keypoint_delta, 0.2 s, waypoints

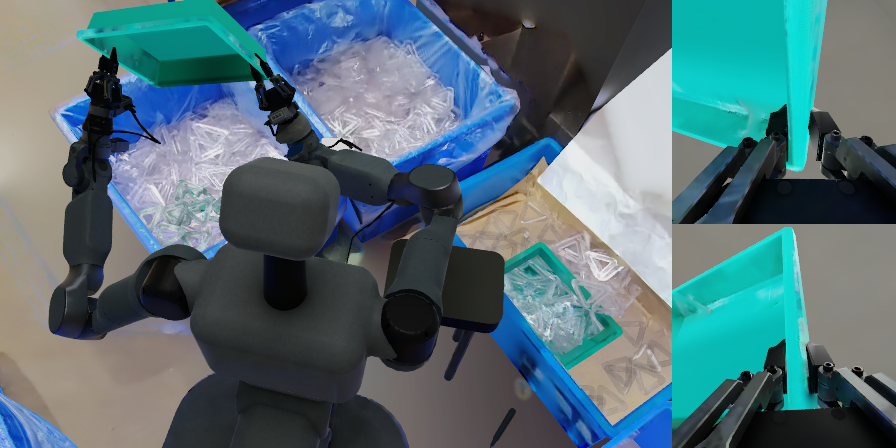R -181 954 1047, -44 -82 35, 89 -43 12, 17. L -511 968 1090, 27 -73 63, -85 14 52, 17. Camera 1720, 0 84 54, 100 0 0

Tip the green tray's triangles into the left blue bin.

R497497502513499511483513509 L495497494510510504481513522
